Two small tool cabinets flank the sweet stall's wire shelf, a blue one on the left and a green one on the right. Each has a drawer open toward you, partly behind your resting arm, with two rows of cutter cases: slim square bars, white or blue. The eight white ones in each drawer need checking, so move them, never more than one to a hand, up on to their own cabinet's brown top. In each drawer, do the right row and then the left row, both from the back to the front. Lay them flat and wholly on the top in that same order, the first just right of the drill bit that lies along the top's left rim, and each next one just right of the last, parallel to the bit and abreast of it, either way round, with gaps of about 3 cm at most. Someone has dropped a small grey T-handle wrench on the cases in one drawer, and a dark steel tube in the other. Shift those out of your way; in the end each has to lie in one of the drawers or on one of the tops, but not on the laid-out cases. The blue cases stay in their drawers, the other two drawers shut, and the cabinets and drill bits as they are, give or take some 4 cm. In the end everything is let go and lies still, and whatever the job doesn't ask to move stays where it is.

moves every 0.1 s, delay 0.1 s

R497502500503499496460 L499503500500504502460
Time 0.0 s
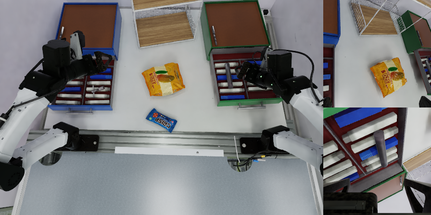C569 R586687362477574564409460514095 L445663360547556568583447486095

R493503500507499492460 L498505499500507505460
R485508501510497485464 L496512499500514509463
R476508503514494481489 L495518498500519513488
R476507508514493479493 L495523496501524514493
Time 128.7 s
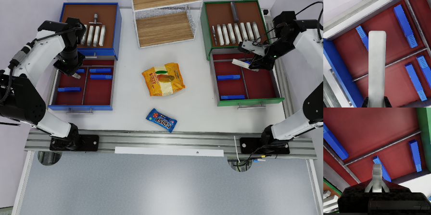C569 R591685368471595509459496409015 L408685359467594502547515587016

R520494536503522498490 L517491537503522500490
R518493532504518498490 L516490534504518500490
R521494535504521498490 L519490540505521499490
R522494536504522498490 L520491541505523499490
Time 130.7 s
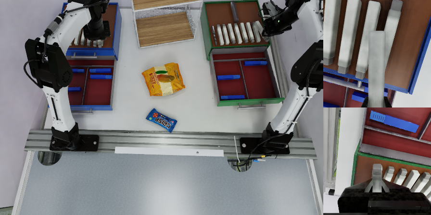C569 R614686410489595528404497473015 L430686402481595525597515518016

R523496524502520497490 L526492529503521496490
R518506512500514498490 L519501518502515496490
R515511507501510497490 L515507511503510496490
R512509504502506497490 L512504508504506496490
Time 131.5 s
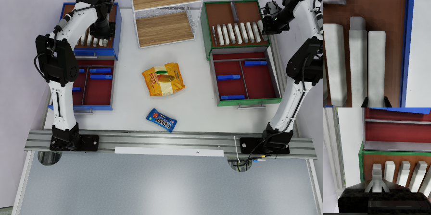C569 R618693416493596526401496490015 L434694408485596525599515500016

R506499507506503496490 L508496511507502495490
R506495508507502496490 L508493510507502495490
R504496504505502497490 L506494507506502495490
R503497502503502497490 L505495506505502495490
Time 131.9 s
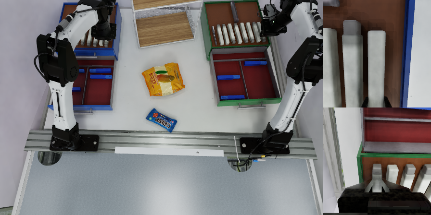C569 R618697417493596528401496491015 L435697410486595526599515500016

R501499500502502497490 L504497505504502495490
R502499499502502497490 L505497505504502495490
R504498499502502497490 L505497505503502496490
R503498499502502497490 L505497505503502496490
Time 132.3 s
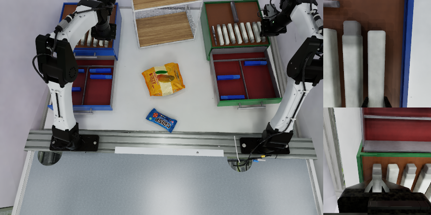C569 R618697418494595529400496491015 L435697410486595528599515499016

R503499499501502497490 L505497505503502496490
R503499499501501497490 L505497505503502496490
R503498499501501497490 L505497505503502496490
R503499499501501497490 L505497505503502496490
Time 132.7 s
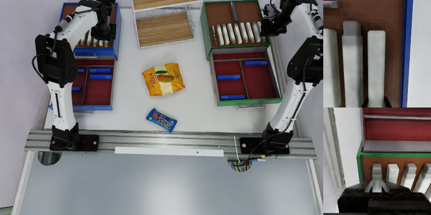C569 R618697418494595530400496491015 L435697410486595528599515499016

R503499499501501497490 L504497505502501496490
R503499499500501497490 L504497505502500497490
R503499499 L504497504502500497490
R503499499 L504497504
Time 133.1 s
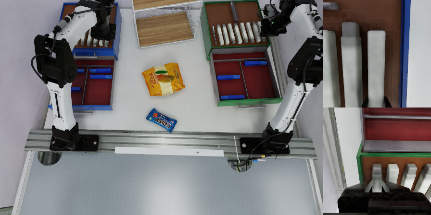C569 R618697418495595531400498492015 L435697410488595529599513498016

R503499499 L502497503
R503499499 L500498500
R502499499 L498498498
L497498498
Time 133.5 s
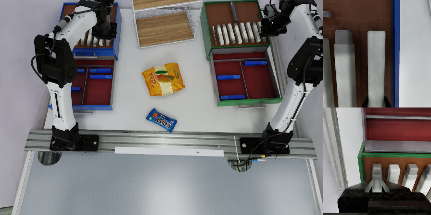C569 R618697418497595531400499492015 L437696411492595531600509497016

L497498498
L497498498
L497498498
L497498498
L497498498
L497498498
L498498498
R499499501 L498498499
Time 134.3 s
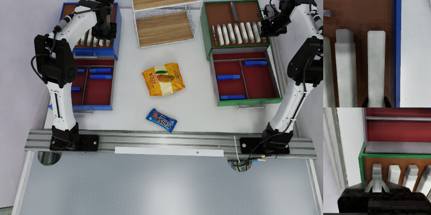C569 R619697417497595530400500493015 L436696411491595531599510497016

R499498502 L499498500
R499499503
R499498504 L501498501
R499499504 L501498501
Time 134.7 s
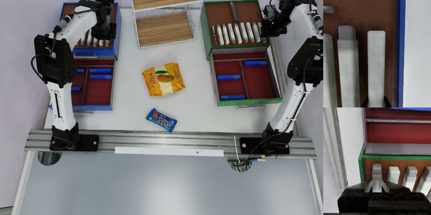C569 R619697417497596529400500493015 L436697410490595530599511498016

R500499504 L501498502
R500499505 L501498502
R500499505502500500514 L502498502501500499514
R500499505502500500508 L502498502501500499507
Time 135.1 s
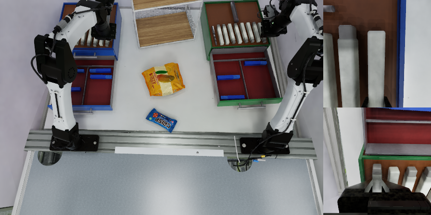C569 R618697417497596529400500493015 L436697410490595530599511498016

R500492503502500500506 L501491502501500500505
R500486502 L501484501
R500472501 L501470500
R499461498 L500461498
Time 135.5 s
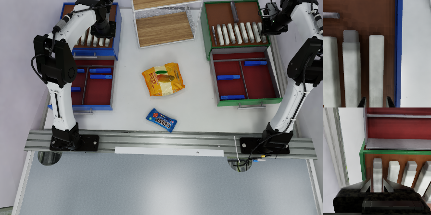C569 R619693418498595532400500493022 L436693411490594532599511498022

R497469488497500501500 L497468490498500500500
R494483476494500501500 L493483481496500499500
R490502458491500501500 L487504464493500499500
R487503448493500501500 L483506454494500498500
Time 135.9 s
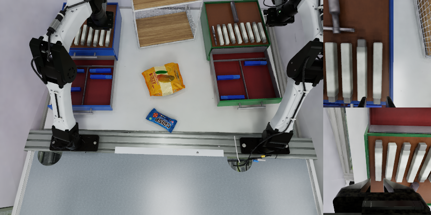C569 R619683419498594535400501493022 L436682411491594534599510498022

R487495453497500500500 L486499461498501497500
R485484461503500500500 L490491467503501495500
R484484465505499500500 L492494470504502494500
R482494457 L490503462502502495500
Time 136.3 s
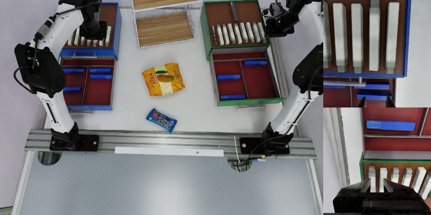C569 R616684405497596529400499493022 L430682397491595529600509500022

R486498464 L492504471501502496500
R486497466 L492502473502502496500
R488497469 L494502476502503495500
R487500466 L493507472500503496500
